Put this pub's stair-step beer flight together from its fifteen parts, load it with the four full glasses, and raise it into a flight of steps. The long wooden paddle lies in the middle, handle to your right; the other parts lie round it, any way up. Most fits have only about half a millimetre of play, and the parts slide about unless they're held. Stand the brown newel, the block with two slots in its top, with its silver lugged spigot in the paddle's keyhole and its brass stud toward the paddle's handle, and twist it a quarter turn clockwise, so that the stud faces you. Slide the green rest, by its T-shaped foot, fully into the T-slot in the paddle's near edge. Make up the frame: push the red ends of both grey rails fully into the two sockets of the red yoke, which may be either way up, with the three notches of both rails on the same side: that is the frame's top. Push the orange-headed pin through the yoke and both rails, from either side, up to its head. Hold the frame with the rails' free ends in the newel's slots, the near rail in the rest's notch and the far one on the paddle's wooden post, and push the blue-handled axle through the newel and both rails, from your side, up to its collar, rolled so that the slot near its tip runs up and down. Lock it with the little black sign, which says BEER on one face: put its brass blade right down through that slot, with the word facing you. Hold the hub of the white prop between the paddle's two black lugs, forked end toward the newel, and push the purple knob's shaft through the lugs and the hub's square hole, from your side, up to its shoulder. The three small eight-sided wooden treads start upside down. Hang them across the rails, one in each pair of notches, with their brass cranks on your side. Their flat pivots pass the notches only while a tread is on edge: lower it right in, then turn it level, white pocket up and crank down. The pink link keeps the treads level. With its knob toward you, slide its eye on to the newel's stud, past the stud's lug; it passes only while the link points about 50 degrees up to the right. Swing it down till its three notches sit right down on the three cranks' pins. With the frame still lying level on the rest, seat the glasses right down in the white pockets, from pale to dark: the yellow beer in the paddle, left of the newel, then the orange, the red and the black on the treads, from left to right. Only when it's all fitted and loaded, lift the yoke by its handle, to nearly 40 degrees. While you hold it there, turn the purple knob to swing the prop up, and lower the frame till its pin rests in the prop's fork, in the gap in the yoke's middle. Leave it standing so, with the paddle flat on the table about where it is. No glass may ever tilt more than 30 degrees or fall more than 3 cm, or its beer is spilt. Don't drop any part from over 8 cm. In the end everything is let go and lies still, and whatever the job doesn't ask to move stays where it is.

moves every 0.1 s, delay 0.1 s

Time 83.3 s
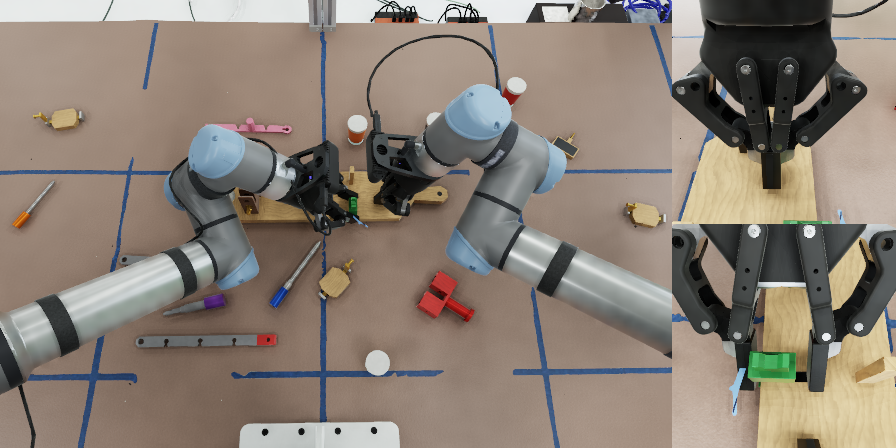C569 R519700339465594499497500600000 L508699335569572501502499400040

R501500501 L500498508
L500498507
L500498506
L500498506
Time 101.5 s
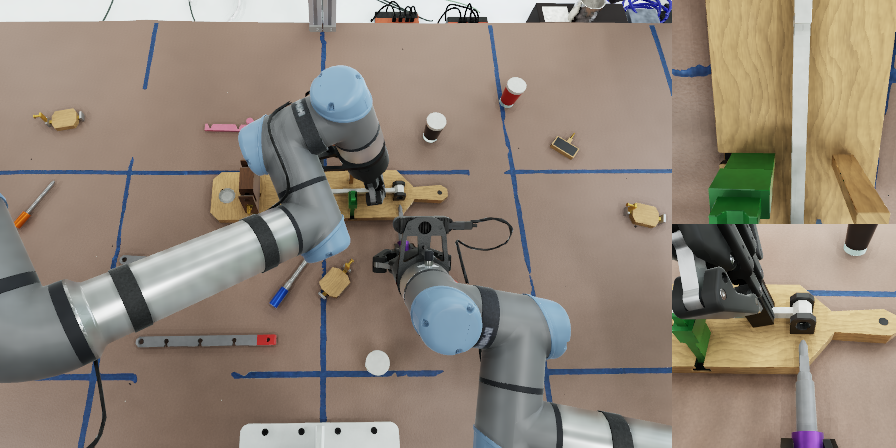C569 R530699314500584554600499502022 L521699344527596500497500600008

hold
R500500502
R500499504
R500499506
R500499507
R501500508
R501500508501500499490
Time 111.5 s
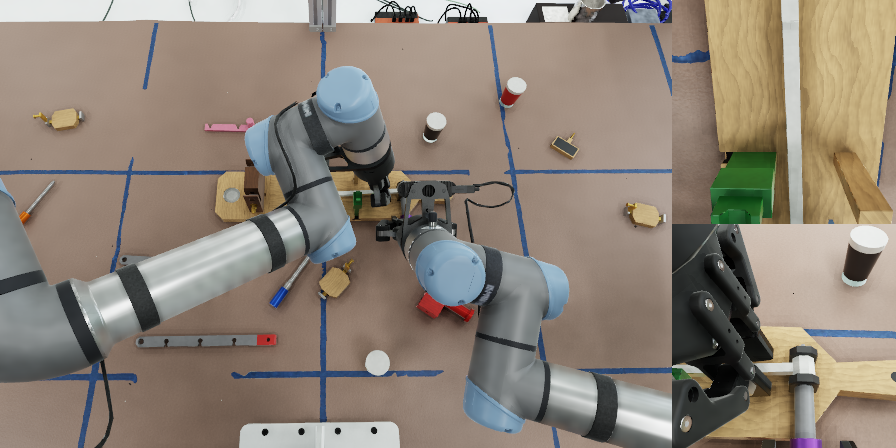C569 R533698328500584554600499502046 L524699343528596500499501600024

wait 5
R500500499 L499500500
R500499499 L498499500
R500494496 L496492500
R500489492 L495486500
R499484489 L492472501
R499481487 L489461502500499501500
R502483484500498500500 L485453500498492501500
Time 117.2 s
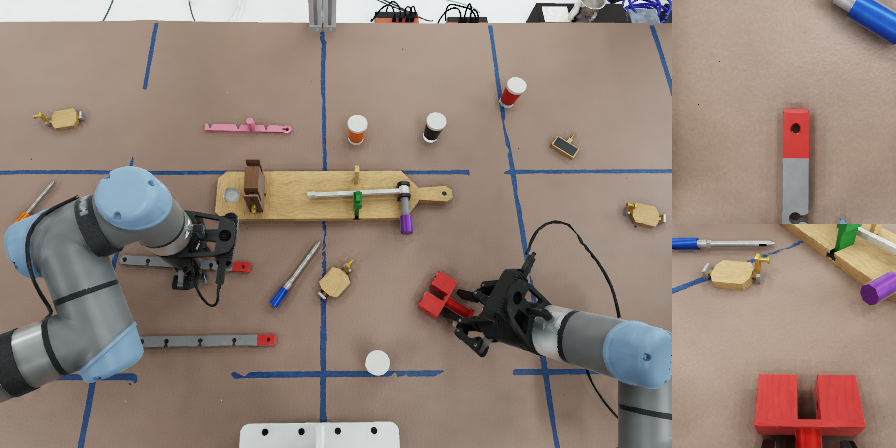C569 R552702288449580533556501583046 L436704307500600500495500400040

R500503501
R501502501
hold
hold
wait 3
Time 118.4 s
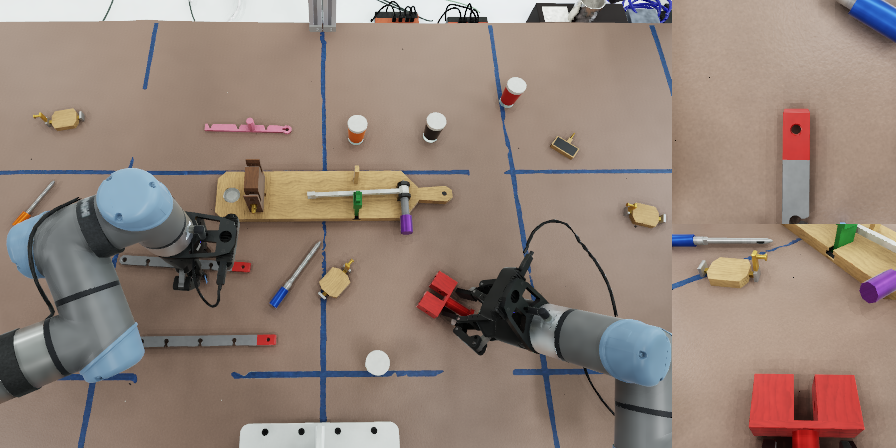C569 R552703288450580534556500583038 L436705307500600500495500400034

R499499499500500500469 L500500500500500500472
R500500499500500500481 L500500500500500500482
R500500499500500500481 L500500500500500500482
R500500500500500500481 L500500500500500500482
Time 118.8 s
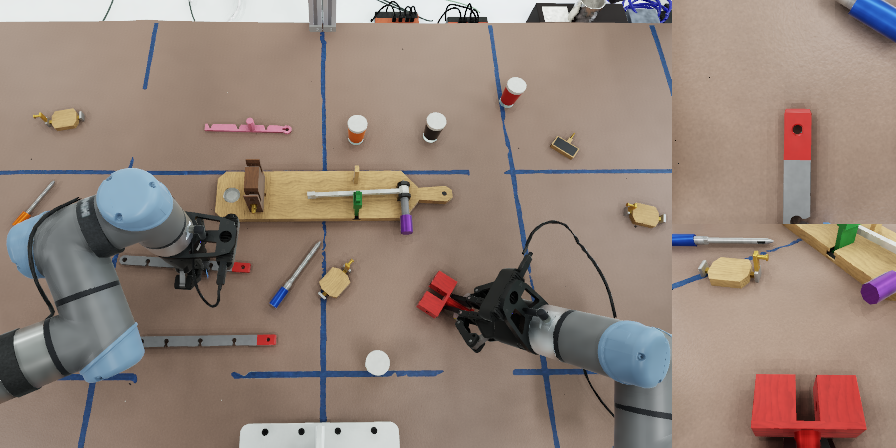C569 R551703288450580534556500583018 L436705307500600500495500400018

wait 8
R500496500 L501496501
R499492501 L501492501
R492482506503498500490 L506480504496501502490
R485473512507495500490 L512469508492501503490
R470463524515489498490 L523455515484501505490
R458456534523484497490 L533443520476501507490
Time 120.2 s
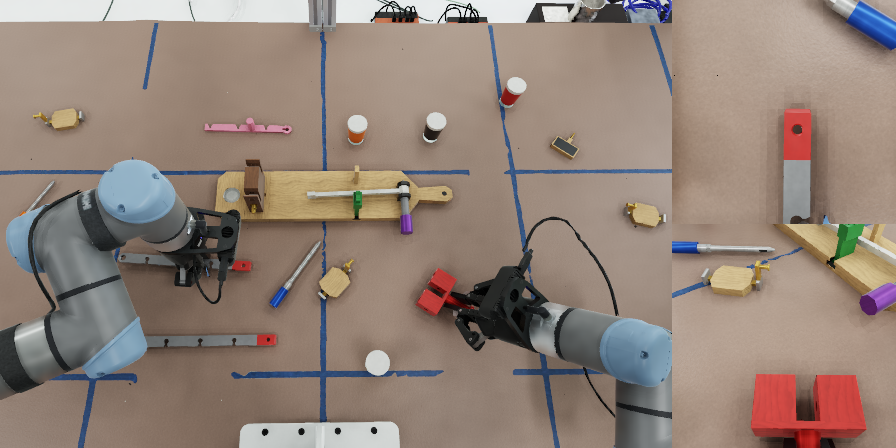C569 R550699289450579535554498584018 L437701308499600497494497400018

R443450545532478495490 L543434526468499506490
R434447552539475493490 L551428531462497504490
R429445557544473490490 L556428531463494500490
R426445560547473488490 L560430531465492498490
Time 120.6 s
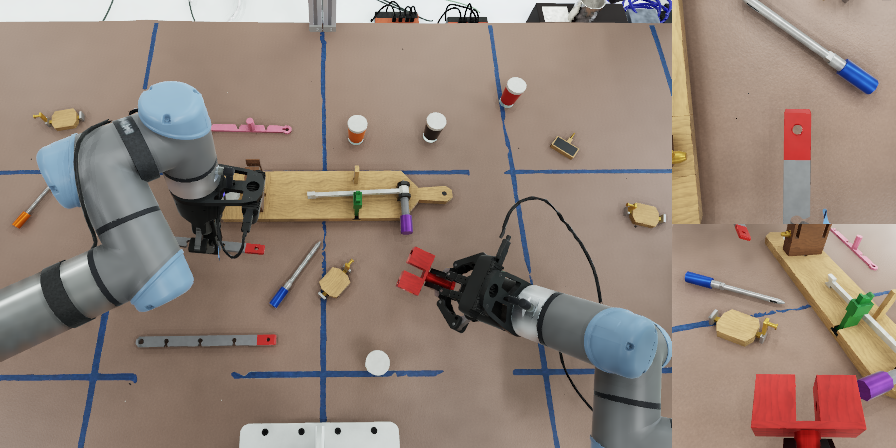C569 R538688299446572544539476589018 L446688313493596473495473404018

R425445561548475486490 L557441527472492496490
R424444562549477485490 L553452522479492496490
R429448558544481485490 L543467516487494497490
R434451554540484486490 L533479510492496498490
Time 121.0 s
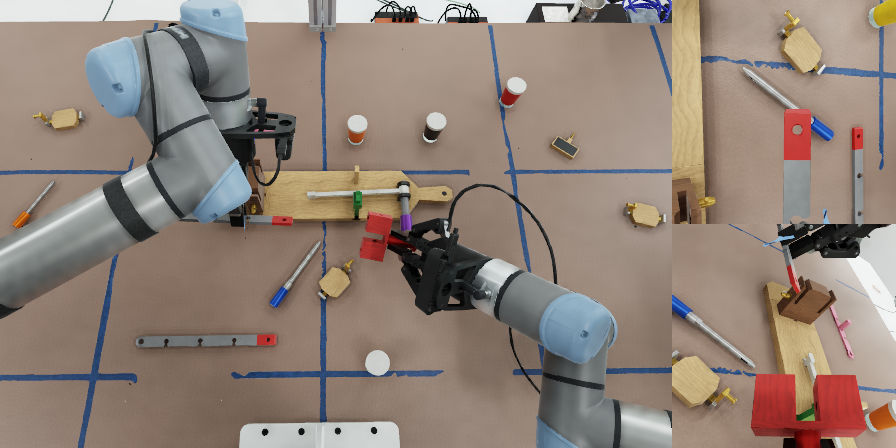C569 R520676313441557557516439578018 L459673320498586450500450414018

R447460543530489489490 L522488506496498499490
R458468534522492492490 L513493504
R472479522514496495490 L507496503
R483487514508498497490 L503498502
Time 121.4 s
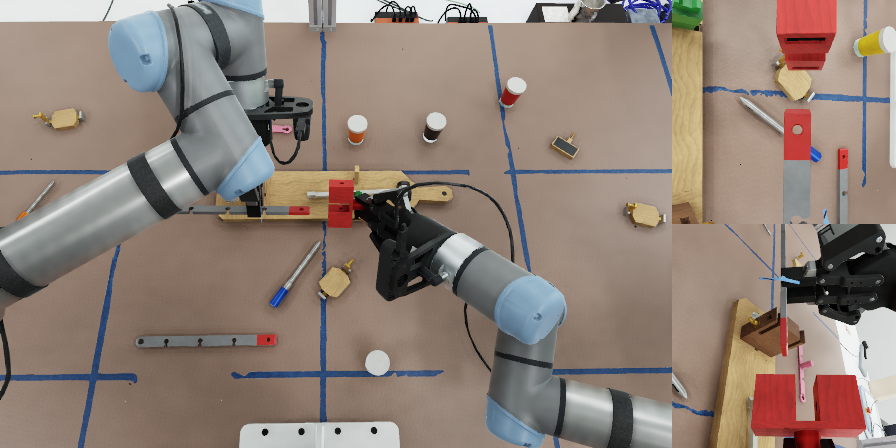C569 R506666324439546565502419559018 L465670321500584446501446416018

R490493507504499499490 L501498502
R495496504 L500499502
R497498502
R498498501
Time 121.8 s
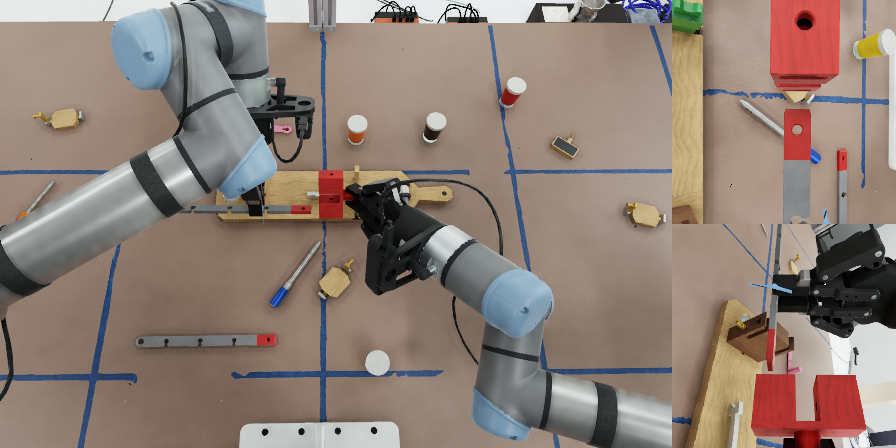C569 R503664327439544566499416555018 L466669322500584445501445416018

R498499500
R499499500
hold
hold
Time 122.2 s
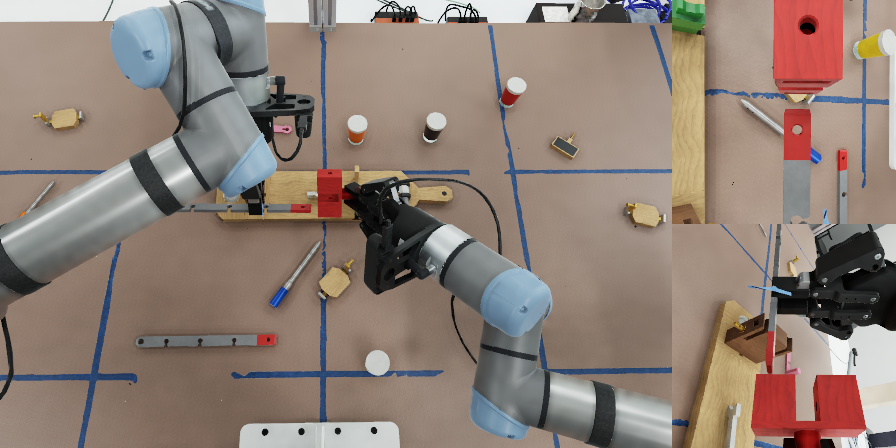C569 R503663327439543566500416555018 L466669322500584445501445416018

hold
L502500499
L504500499
L505499498499499500490
L507499498
L507499498
L507500498
L507501498
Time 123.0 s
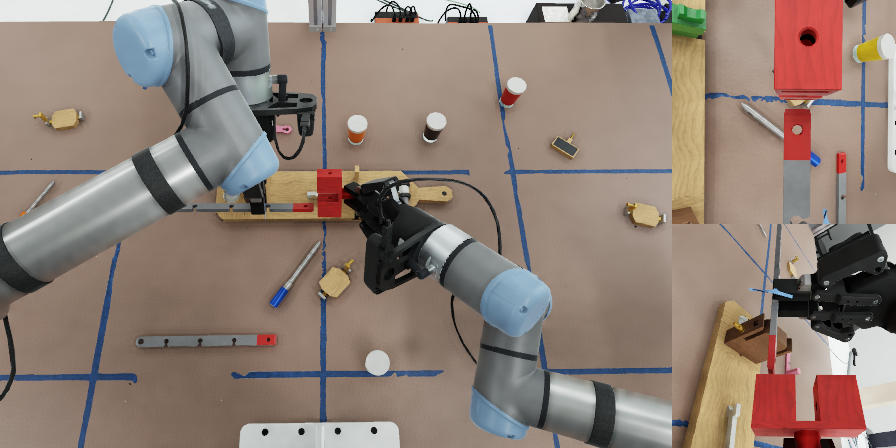C569 R503663327439543566500416555018 L467669322500584445502445416018

L507501498
L507501498
L507501498
L509501498
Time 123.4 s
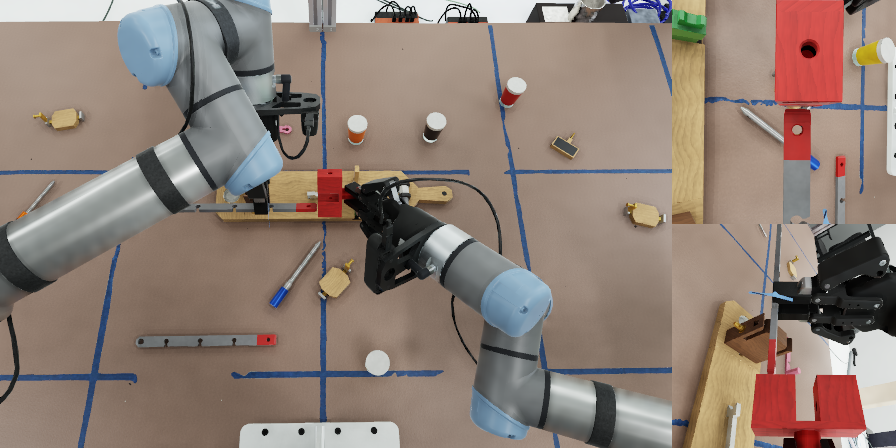C569 R503663327439543566500416555018 L468669322501583445502445417018

L511501498
L513501498
L514500499
L515500499
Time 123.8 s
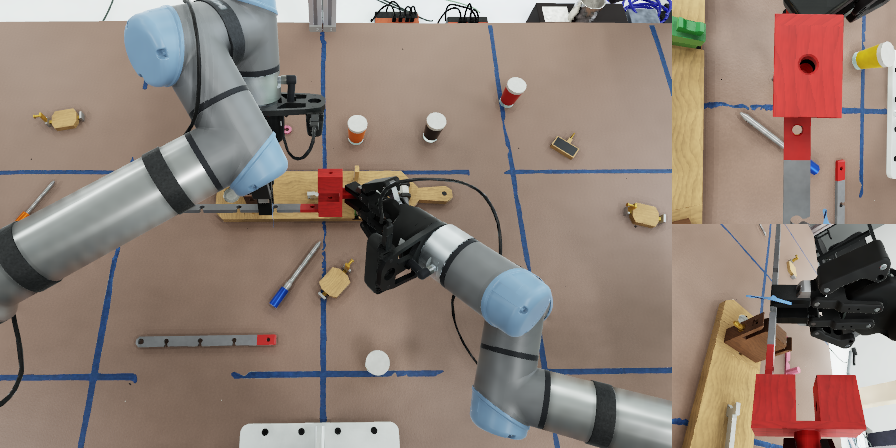C569 R503663327439543566500416555018 L470669322500583445502445417018

L515500499
L515500499
L515500499
L513501499
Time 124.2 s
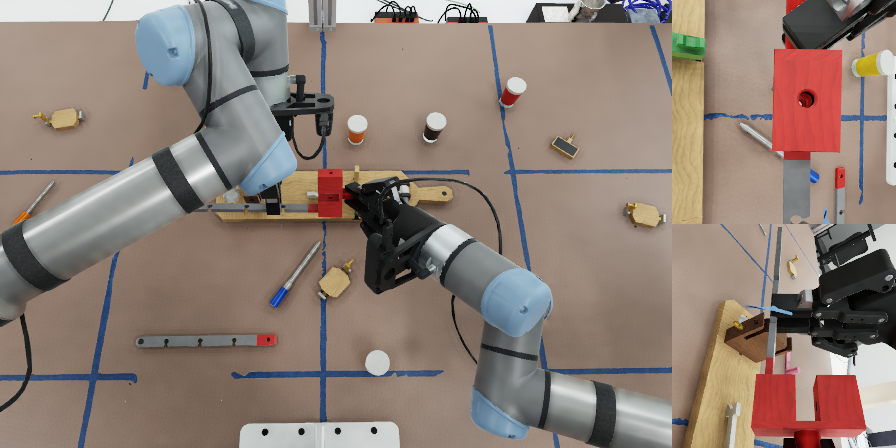C569 R503663327439543566500416555018 L473669322500583445502445417018

L511501499
L510500498
L508500498
L507500498
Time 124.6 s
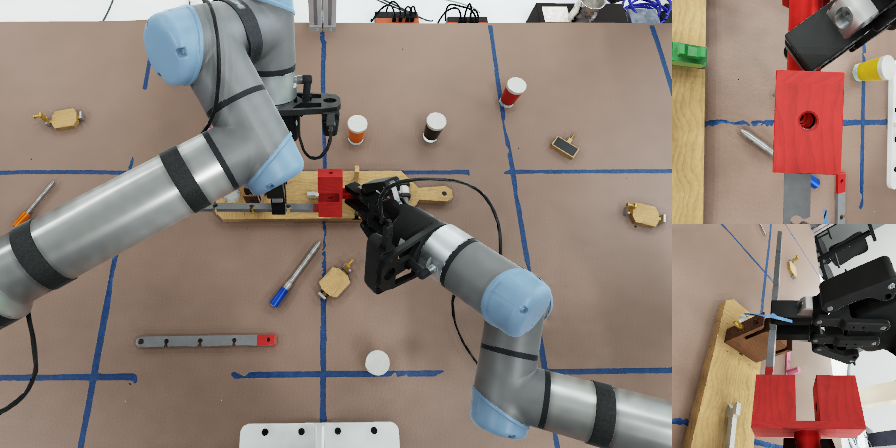C569 R503663327439544566500416555018 L475669322500583445503445417018

L507500498
L507500498
L507500498
L506499498
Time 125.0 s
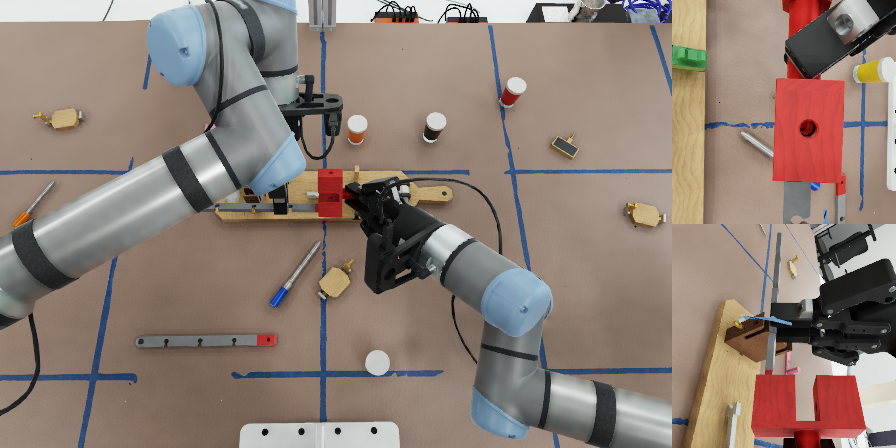C569 R503663327439544566500416555018 L476669322500583445503445417018

L506499498
L505499498
L504499498
L504500498
L504500498
L503500498
L503500498
L503500498
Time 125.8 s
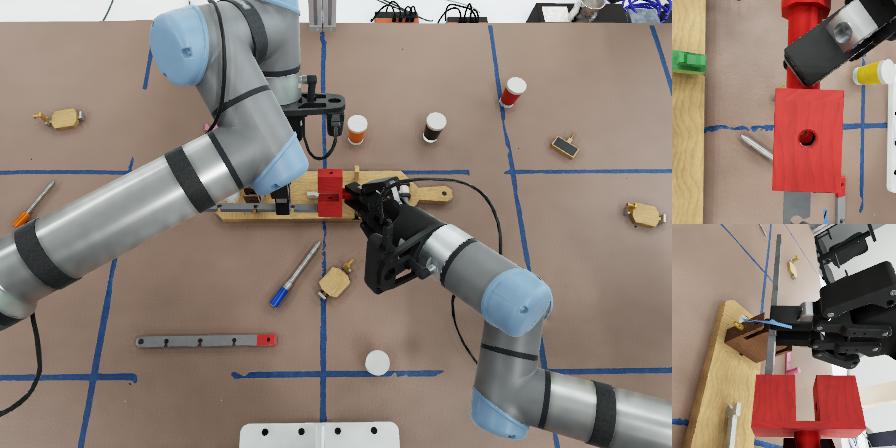C569 R503663327439544566500416555018 L477669322500583445502445417018

L503500499
L502500499500501498490
L502501499500501497490
L503501499500501497490
L503501499
L504500499
L504500500
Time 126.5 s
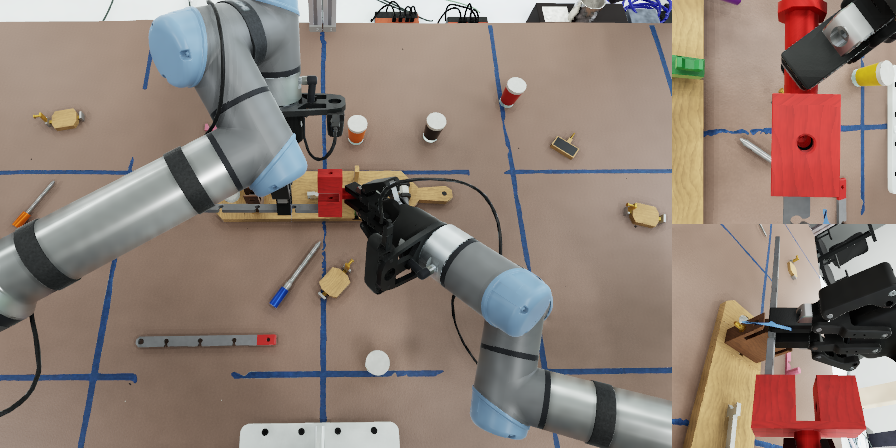C569 R503663327439544566500416555018 L477669322501583445501445417018

L504499499
L504499499
L504499499
L504499499
L504499499
L503499499
L503499499
L503499499
L503499499500500499522
L503499499500500499522
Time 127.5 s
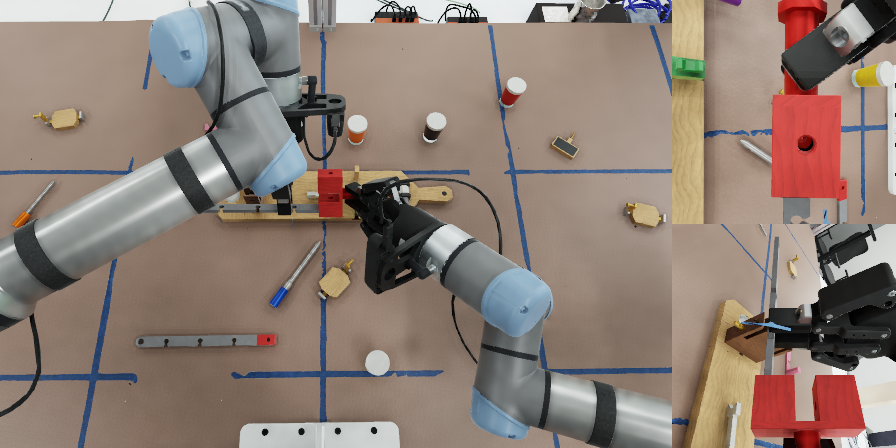C569 R503663327439544566500416555018 L477670322502583445501445417018

L503499499500500499522
L503499499500500499522
L502499499500501500518
L501500499
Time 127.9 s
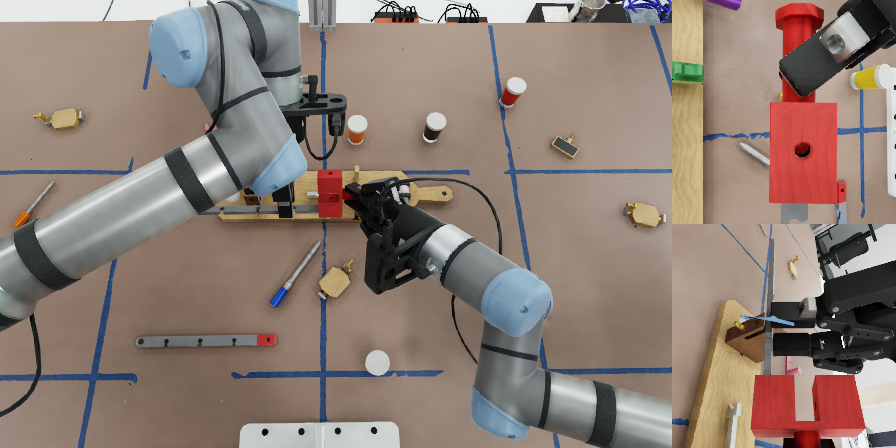C569 R503663327439544566500416555018 L478669322502583445500445417039

hold
hold
hold
hold
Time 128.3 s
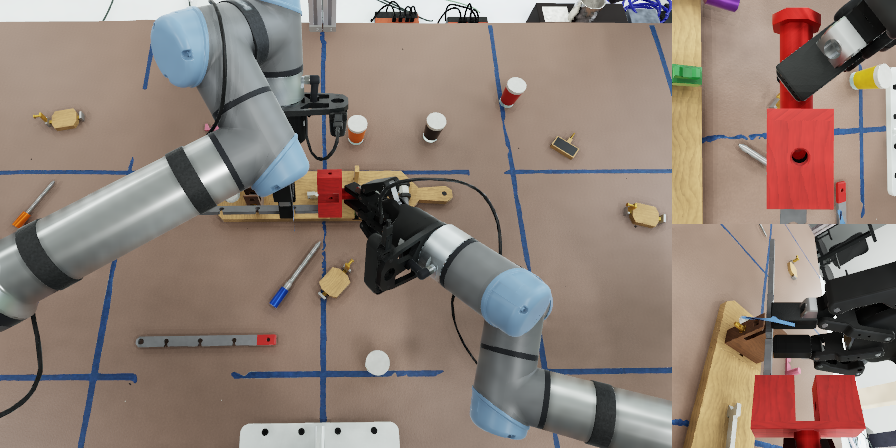C569 R503663327439544566500416555018 L479669322502583445500445417040

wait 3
L500499501
L500498502
L500493505
L500488508
L499482513
L499478516
L498479513
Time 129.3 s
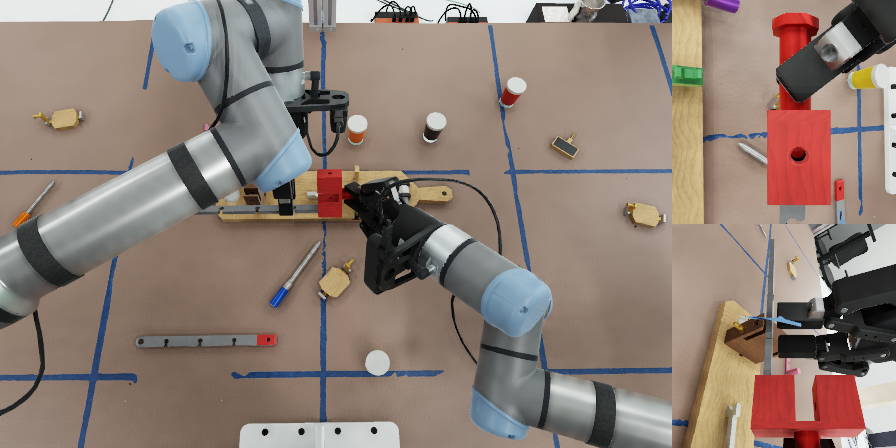C569 R503663327439543566500416555018 L479667323502583445500445417040

L496481509501500501500
L490483494505502503500
L485485481508504505500
L475486460514506508500
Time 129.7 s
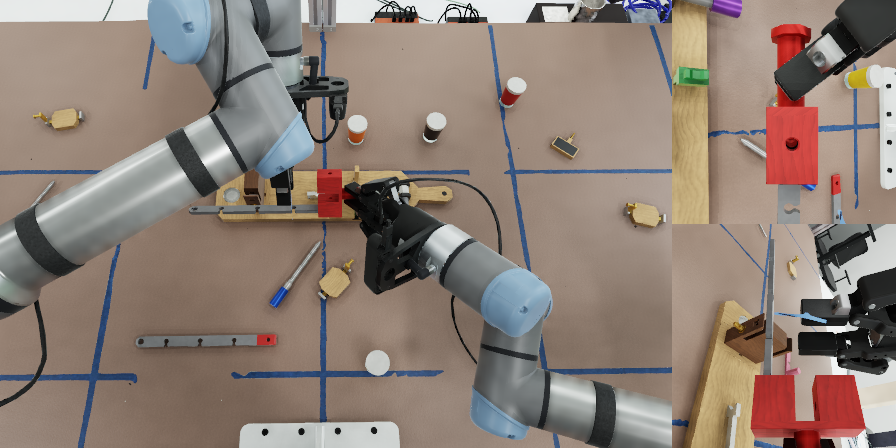C569 R503663327439543566500416555018 L478663325501584446500446416040

L467489442518507509500
L460491428522507509500
L455492419525506507500
L453498415526503503500
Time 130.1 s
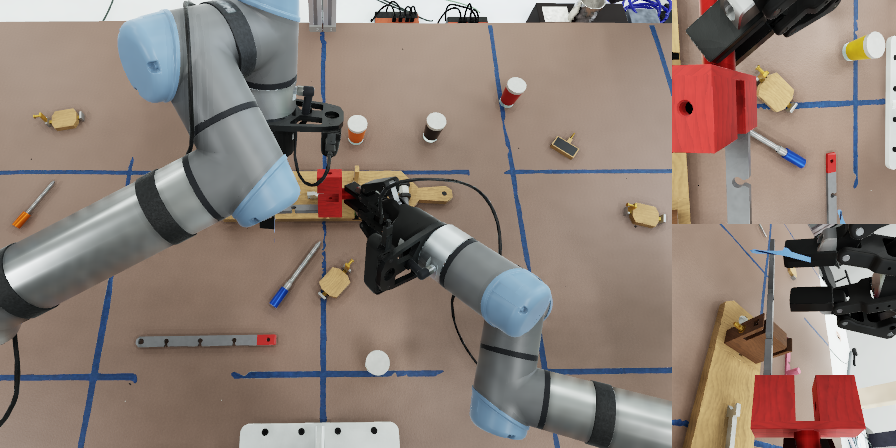C569 R503663327439543566500416555018 L470660310490591460498460409040

L453503414527501500500
L456516419527498496500
L459527423526496493500
L465545434522495491500
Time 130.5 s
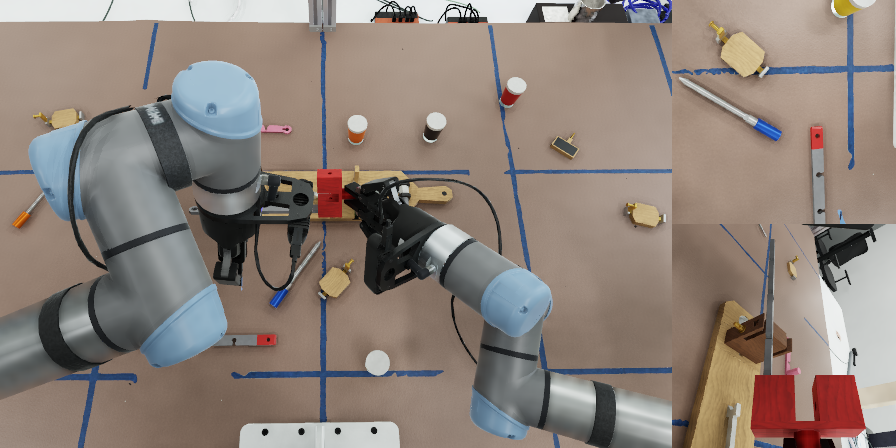C569 R503663327439543566500416555018 L460662292489597479497478402040

L471560443519494490500
L478567456514495491500
L483571465511496492500
L488561475507497495500
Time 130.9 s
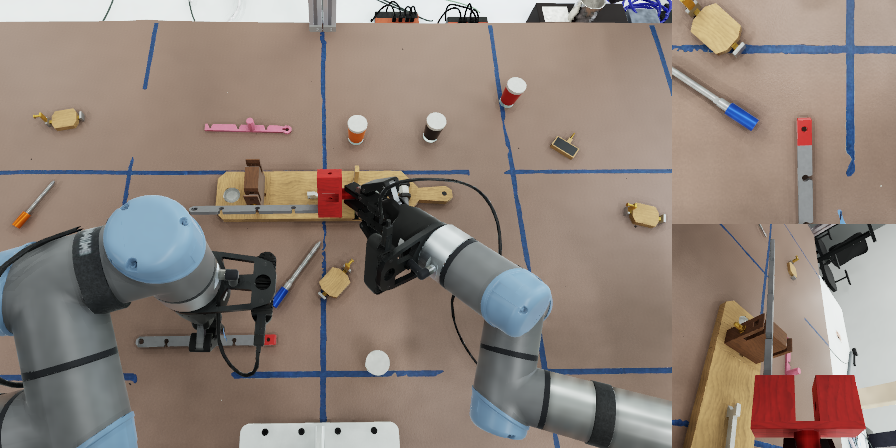C569 R503663327439543566500416555018 L452677277497600496500496400040

L491551483505498496500
L494534490503498498500
L496521494
L497511497
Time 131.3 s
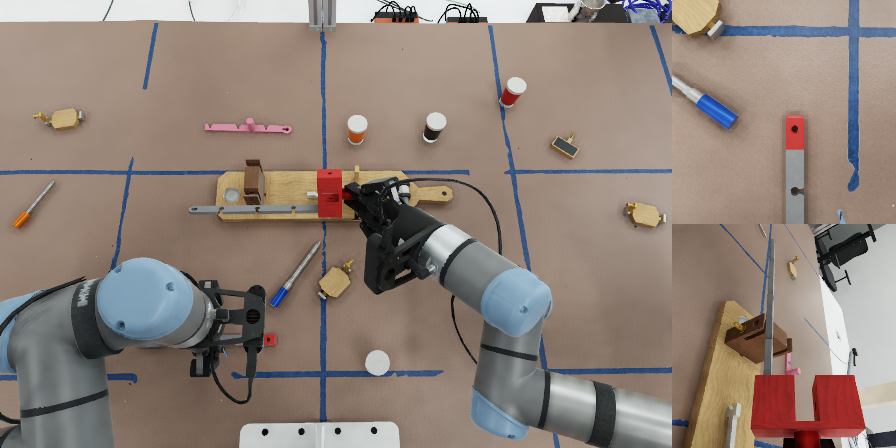C569 R503663327439543566500416555018 L451688273500600500502500400040

L498506499
L499503499
hold
hold
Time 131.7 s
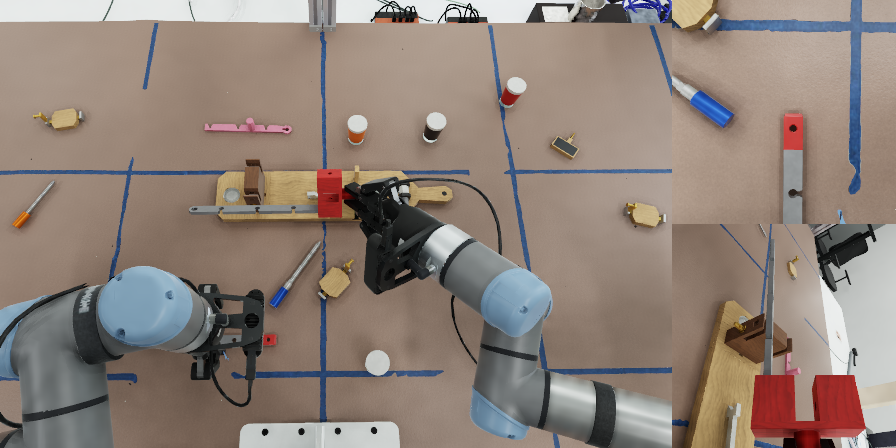C569 R503663327439543566500416555018 L450690272500600500502500400040

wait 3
L499507501
L499514501
L498527501
L498536501
